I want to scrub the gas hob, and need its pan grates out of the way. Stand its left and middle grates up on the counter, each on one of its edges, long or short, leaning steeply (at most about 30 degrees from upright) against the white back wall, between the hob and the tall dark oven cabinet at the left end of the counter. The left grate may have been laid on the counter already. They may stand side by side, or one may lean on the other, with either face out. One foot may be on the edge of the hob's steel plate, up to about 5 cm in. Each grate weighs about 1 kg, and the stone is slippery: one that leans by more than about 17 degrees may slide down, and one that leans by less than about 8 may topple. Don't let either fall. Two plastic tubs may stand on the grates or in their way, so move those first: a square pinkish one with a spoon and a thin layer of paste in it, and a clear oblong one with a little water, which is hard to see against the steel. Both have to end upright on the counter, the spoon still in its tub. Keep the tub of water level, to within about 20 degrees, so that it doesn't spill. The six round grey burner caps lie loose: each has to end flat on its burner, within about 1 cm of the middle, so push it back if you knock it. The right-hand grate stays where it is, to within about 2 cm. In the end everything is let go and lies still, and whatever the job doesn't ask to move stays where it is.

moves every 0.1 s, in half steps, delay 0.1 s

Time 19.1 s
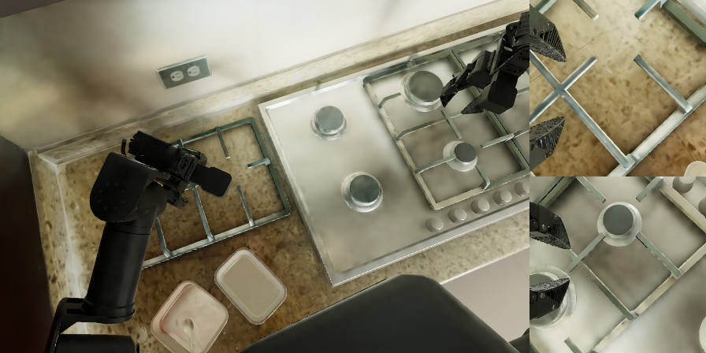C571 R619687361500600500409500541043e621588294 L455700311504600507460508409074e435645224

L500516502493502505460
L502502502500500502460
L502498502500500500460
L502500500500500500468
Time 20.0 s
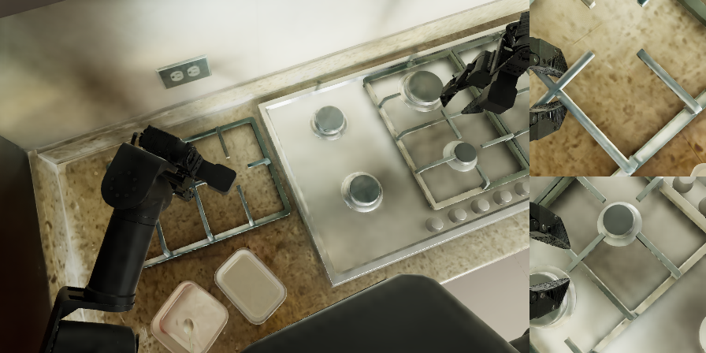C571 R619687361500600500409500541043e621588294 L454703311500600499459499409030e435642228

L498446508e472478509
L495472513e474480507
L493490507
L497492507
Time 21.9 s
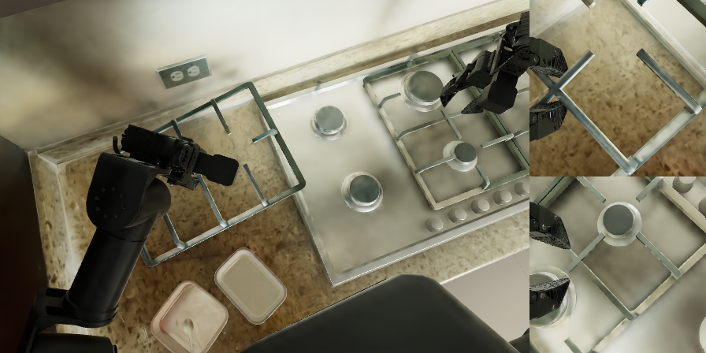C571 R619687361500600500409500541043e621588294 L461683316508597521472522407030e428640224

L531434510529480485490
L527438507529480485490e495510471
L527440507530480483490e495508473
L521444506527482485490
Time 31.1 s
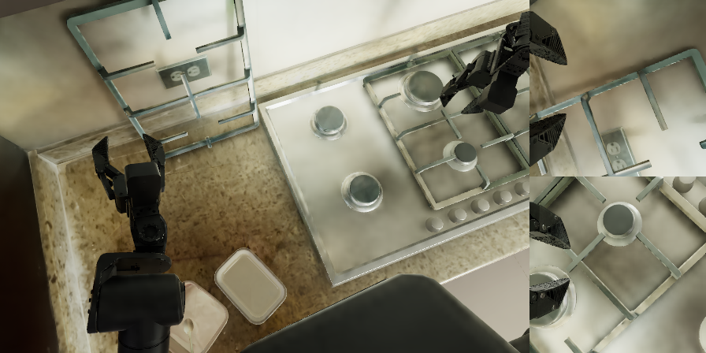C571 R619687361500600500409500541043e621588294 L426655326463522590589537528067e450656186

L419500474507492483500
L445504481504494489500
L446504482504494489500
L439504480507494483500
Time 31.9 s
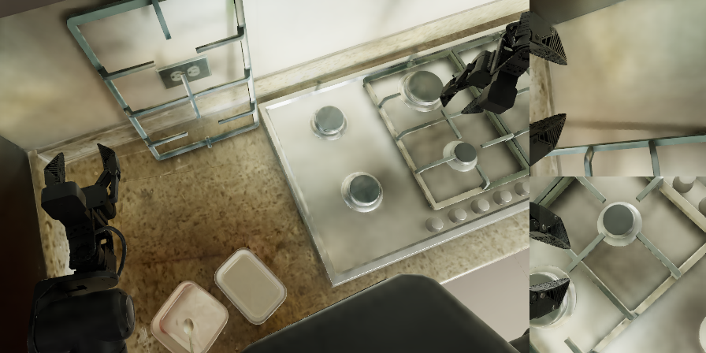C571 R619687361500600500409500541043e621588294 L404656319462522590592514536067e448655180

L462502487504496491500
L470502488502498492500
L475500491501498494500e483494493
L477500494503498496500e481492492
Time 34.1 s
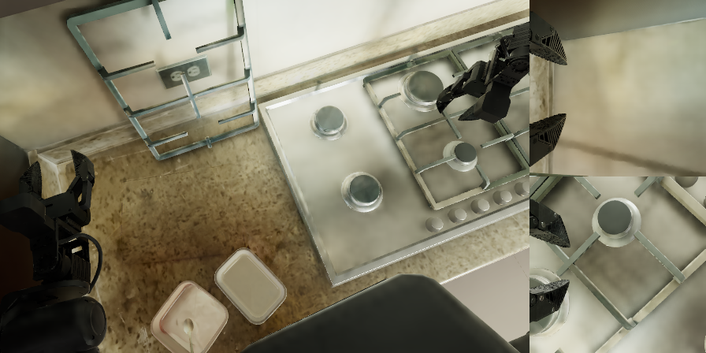C571 R620694359499600501409499541047e621590294 L392656316461523589592503539067e444653178

R500528500
R500532498
R500532498
R498532498
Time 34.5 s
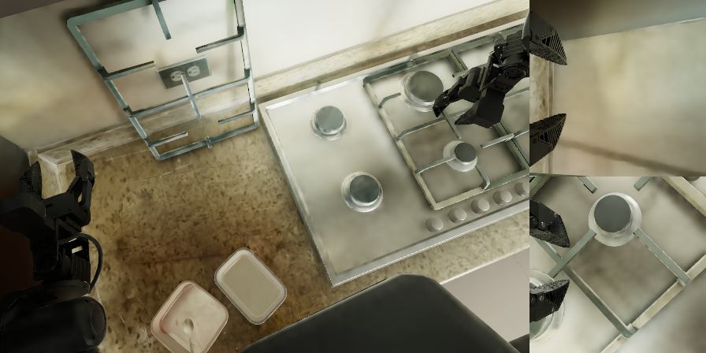C571 R620699359499600501409499541047e619593295 L392656316461523589592503539067e444653178

R498524498
R498512498498498498460
R500504500498498500460
R500500500500498500463
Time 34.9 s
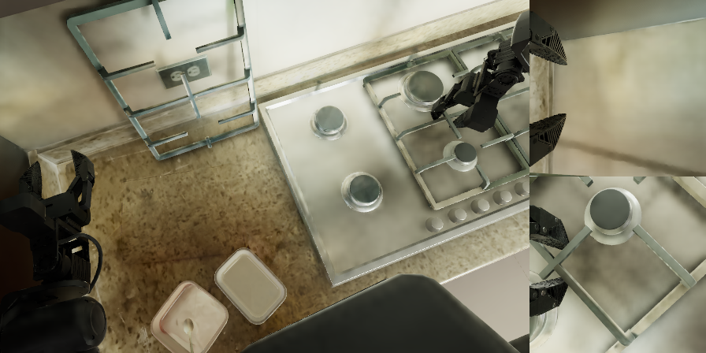C571 R620702359500600500409499541034e617595296 L392656316461523589592503539067e444653178

R498502500500500500472
R498502500500500500472
R498502500498500500472
R498490500
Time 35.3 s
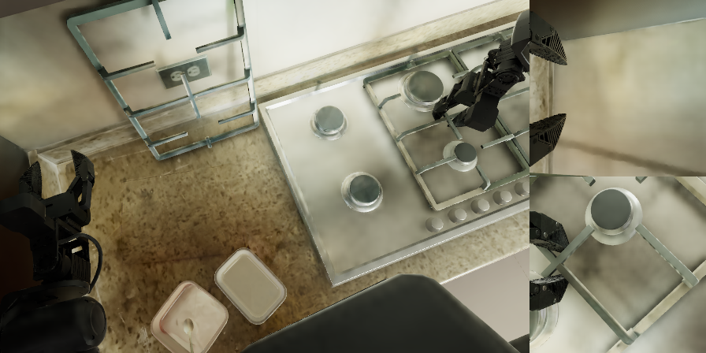C571 R620702359499600500409499541029e616595296 L392656316461523589592503539067e444653178

R498478500
R500468500
R501462506
R496460509
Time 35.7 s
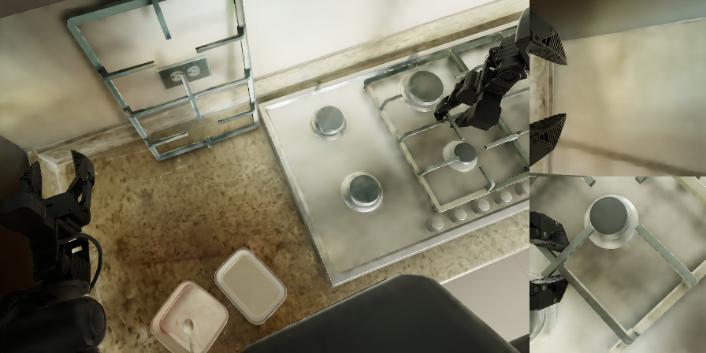C571 R621699358501600498408502540029e618593296 L392656316461523589592503539067e444653178

R494460511
R496474509
R496474509
R497468507
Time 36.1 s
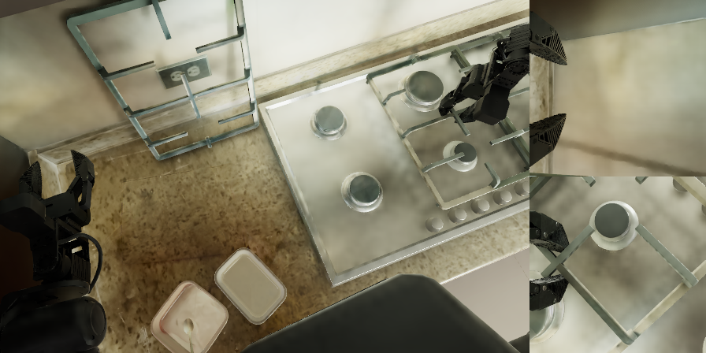C571 R621694358501600499408501540029e620591294 L392656316461523589592503539067e444653178

R496460509
R496460509
R494460509
R494460509
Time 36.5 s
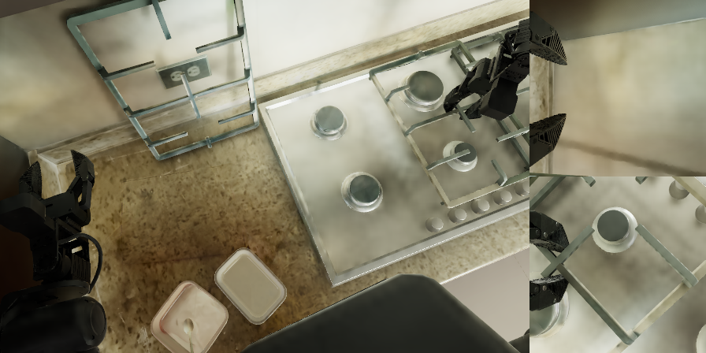C571 R621689358501600498409502540029e622589293 L392656316461523589592503539067e444653178

R494472511
R496486509
R497492507
R497492507
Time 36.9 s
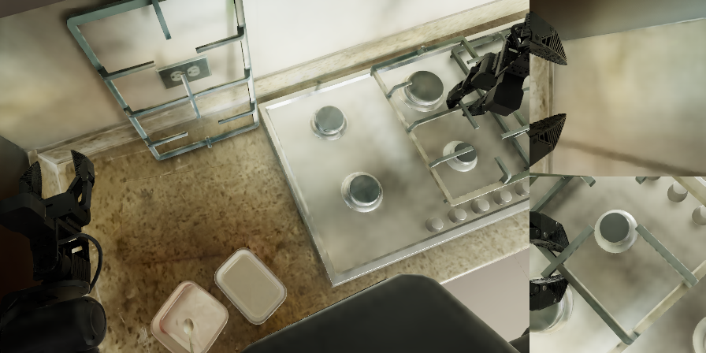C571 R620686358501600499409501540029e623587292 L392656316461523589592503539067e444653178

R497492507
R497492507
R497494506
R497496504
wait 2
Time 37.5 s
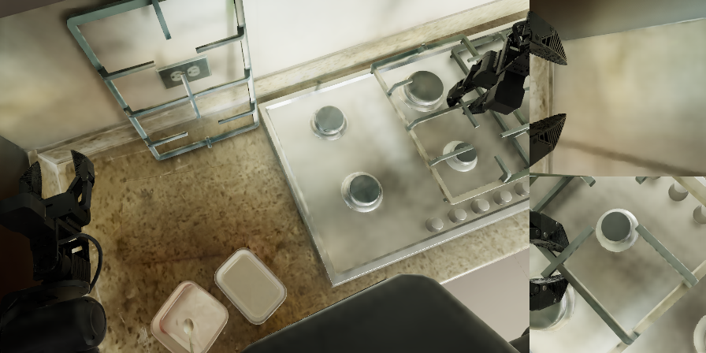C571 R620685359500600499409500540029e623587292 L392656316461523589592503539067e444653178

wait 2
R496500499e505500495
R487502495500496498490e507500493
R474506487498490498490e510502492
R461508478497486495490e510504490
R454504475497484493490e512504488
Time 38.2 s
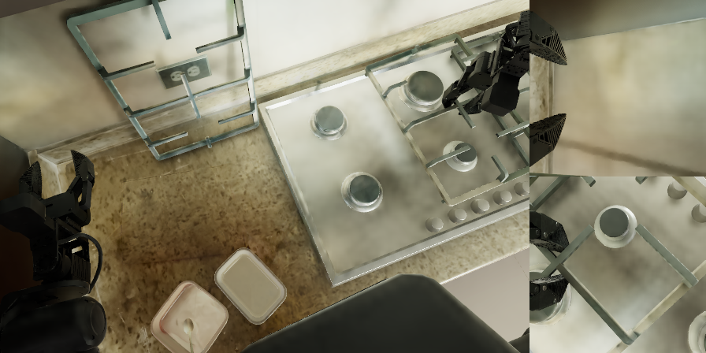C571 R617685358501600500407501538029e624587291 L392656316461523589592503539067e444653178

R444500471497482493490e513504486
R441492470498480491490e515506485
R439482468500478490490e516504483
R439474466504478491490e520502479
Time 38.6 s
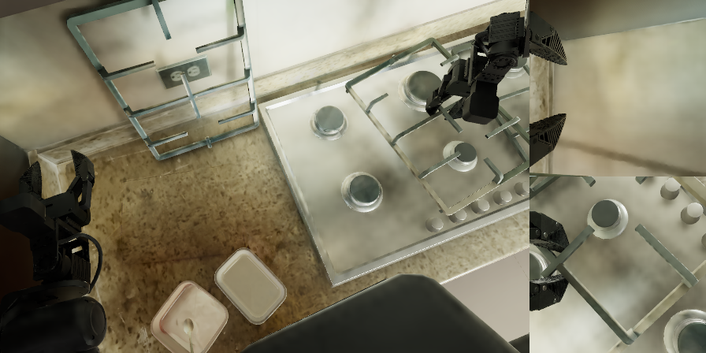C571 R606683353508600499403508524029e627588288 L392656316461523589592503539067e444653178

R446466465506478489490e521500477
R451458466509478487490e518498479
R457454467509480485490e518498481
R463450469511482486490e516496481
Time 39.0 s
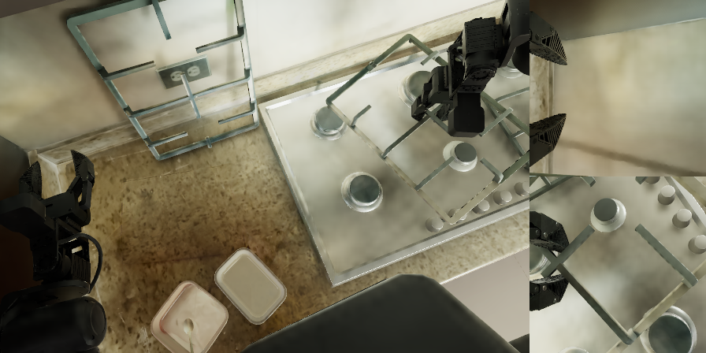C571 R595675347516598505402516510029e631588284 L392657316461523589592503539067e444653178

R469452470510482488490e516494481
R477454471510484488490e514494482
R484460477510490490490e511496486
R489470482510492492490e509496487
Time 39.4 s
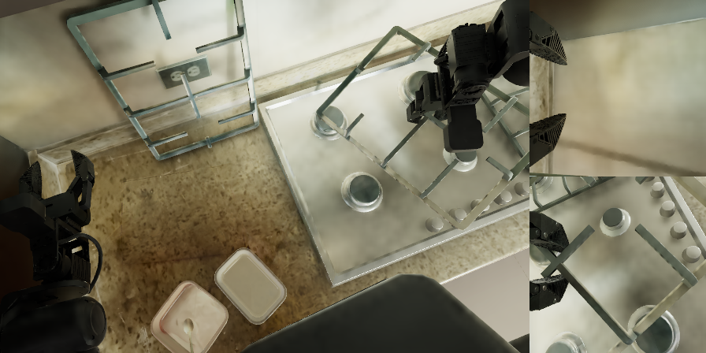C571 R588665341524596515403524501029e633587281 L392657316461523589592503540067e444653178

R498484487505496495490e505498493
R503494494e503500496
R504498499
hold
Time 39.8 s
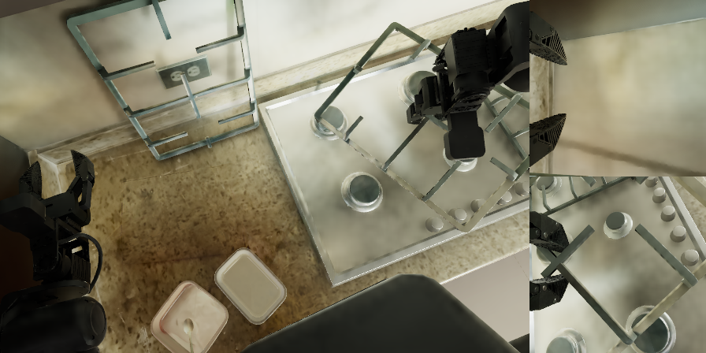C571 R587662339525595518403526499029e634586280 L392657316461523589592503539067e444653178

hold
hold
R500500502503498496490e500502502
R488502508509496494490e495504505
R469504514518494493490e491508513
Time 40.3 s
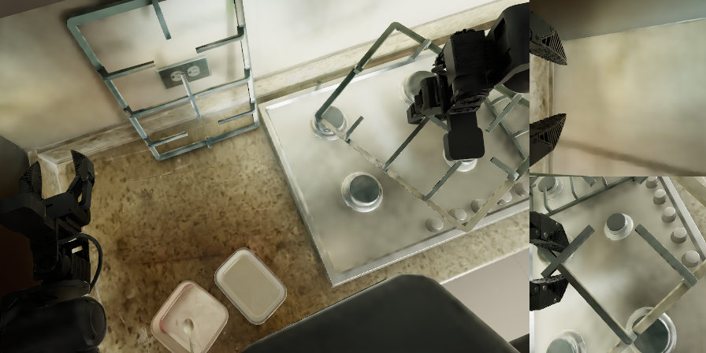C571 R587662340527594520404528499029e634587280 L392657316461523589592503539067e444653178

R446502514524492492490e486510518
R426492514532488494490e481512523
R404478514539484499490e477512526
R383466506544482506490e474512528
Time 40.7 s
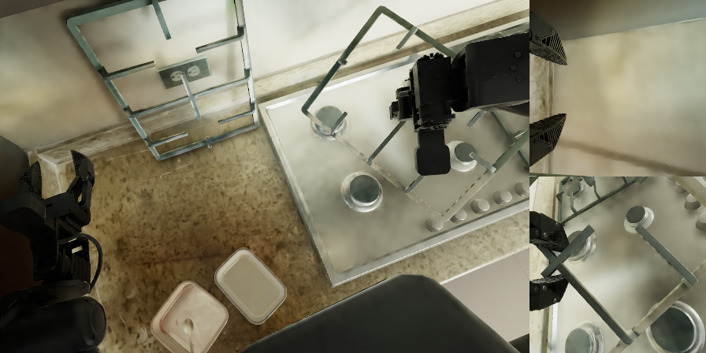C571 R577661344530586541405532501029e631588283 L392657316461523589592503539067e444653178

R367452493544480515490e472512529
R358438475540478524490e472512529
R359428459539478532490e472510527
R370424447534480535490e473506525
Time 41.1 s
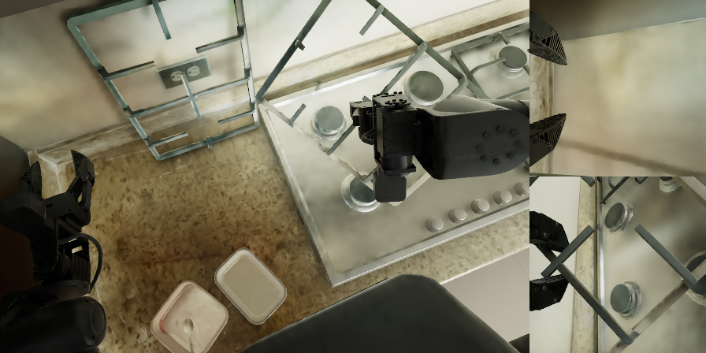C571 R551650343513572569402520498029e626591288 L392657316461523589592503539067e444653178

R384426437524480535490e473506523
R404432437518480534490e478504518
R431444448513486527490e483502513
R460466466507490516490e488500510
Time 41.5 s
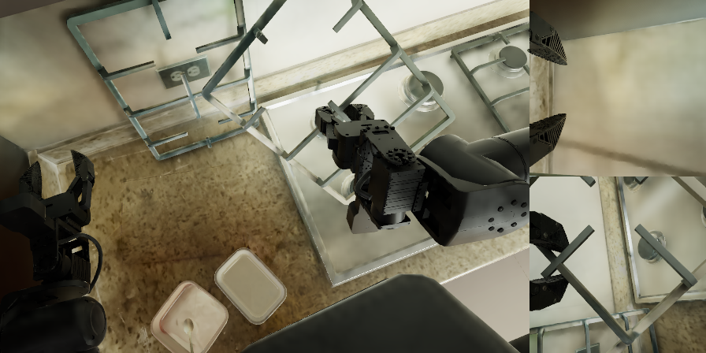C571 R530636331489559580401497488029e622592292 L392657316461523589592503540067e444653178

R480484486503494507490e495500505
R493494497
R494494501
R496494501
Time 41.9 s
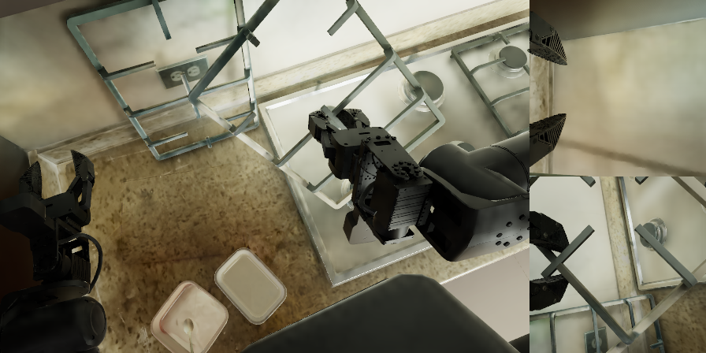C571 R527633328484558580401493485029e621592293 L392657316461523589592503540067e444653178

R496494501
R496494501
R496494501
R496496499
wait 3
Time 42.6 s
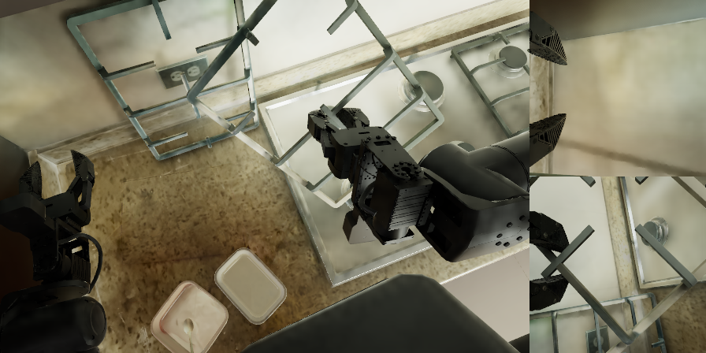C571 R526633328483557580401492485029e621592293 L392657316461523589592503540067e444653178

R491500504502500502490e493506505
R468504518504500509490e479518512
R439510533505500517490e459536523
R409518542504498523490e439554529
R384522543507498530490e421572528
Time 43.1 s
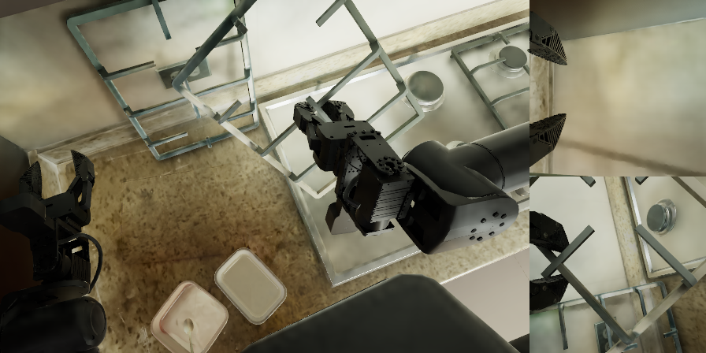C571 R517633334478552583403484484029e615597296 L392657316461523589592503540067e444653178

R370526540507500536490e406590521
R360534528505500540490e395604504
R362536516502502541490e391612485
R371538504502504541490e388614466
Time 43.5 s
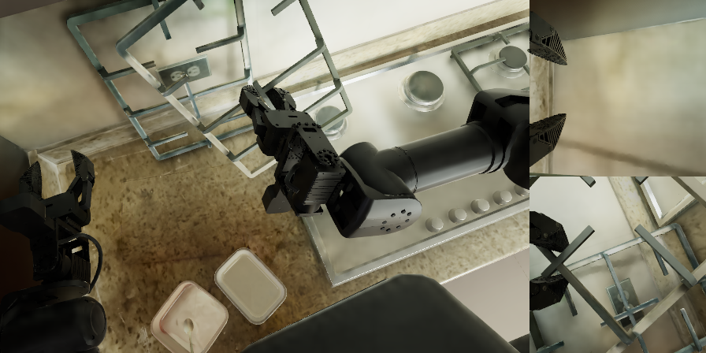C571 R492635343466538586410460483029e597614299 L392657316461523589592503540067e444653178

R385538492503508539490e392608449
R401540483500508533490e400596436
R417538474499508528490e414582431
R440532474499508524490e427564433
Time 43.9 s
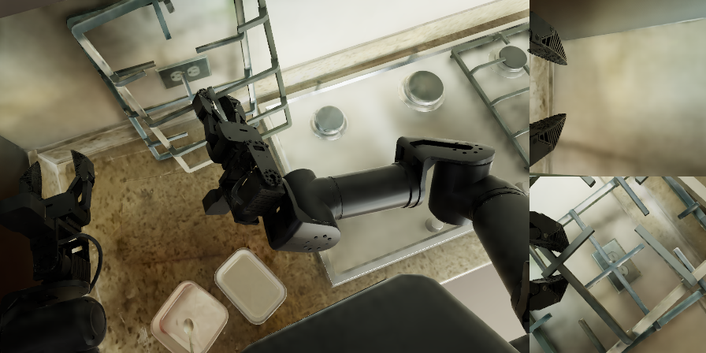C571 R470641343464525590422439485029e577634290 L392657316461523589592503540067e444653178

R456526475499506516490e447544445
R473516483498504510490e468526465
R486504489e487510485
R493498495
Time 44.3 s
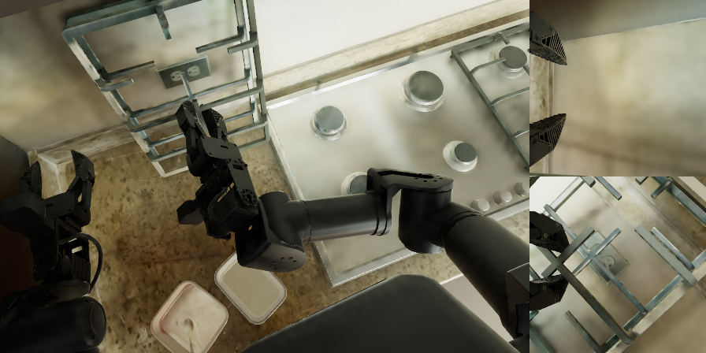C571 R463645340466522591428432489029e567642281 L392657316461523589592503540067e444653178

R494496497
R495496495
R495496495
R495496495
R495496495
R496498497
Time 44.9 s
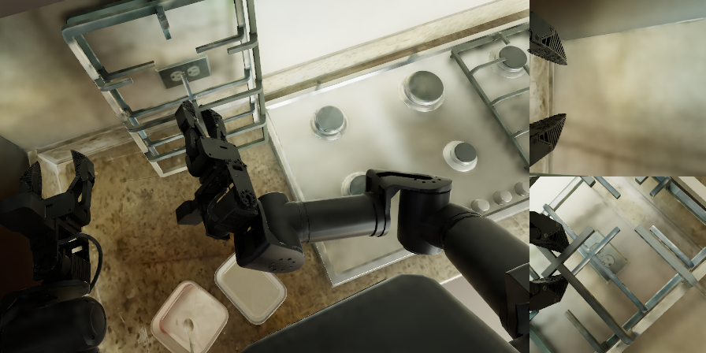C571 R463645339465522591429431489029e567642280 L392657316461523589592503540067e444653178

R496498497
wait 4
R497508506
R496516511
R495522513
R498522512
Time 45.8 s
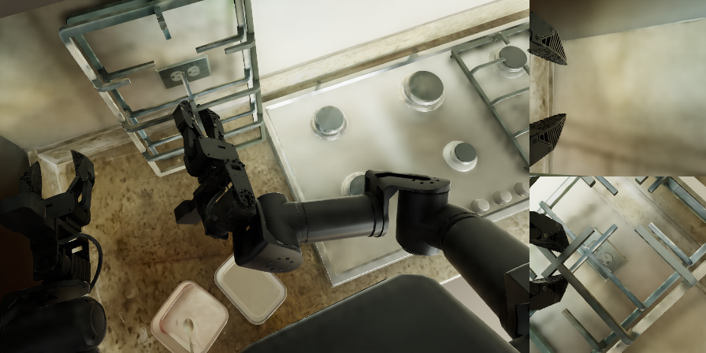C571 R462646340464521591429431488029e566642280 L392657316461523589592503540067e444653178

R496518511
R498516512
R500516512e497494507
R500514510e496492509
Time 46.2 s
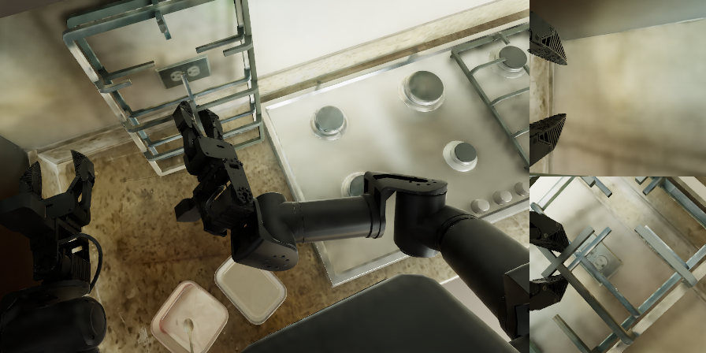C571 R461649342465521591429431489029e565643279 L392657316461523589592503540067e444653178

R496510509
R498508510
R498508508
R498508508
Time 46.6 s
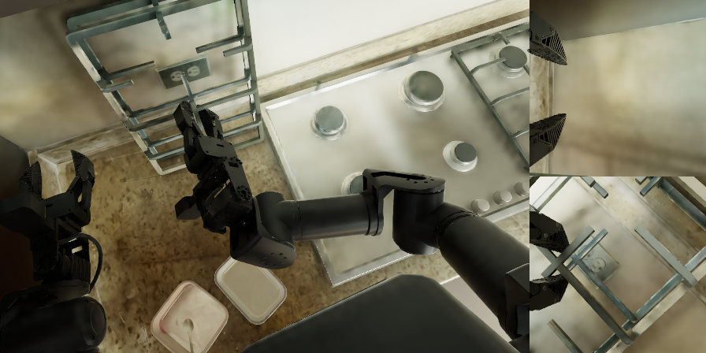C571 R460651343465521591429431489029e565642280 L392657316461523589592503540067e444653178

R498510508
R498510508
R501508506
R501510506
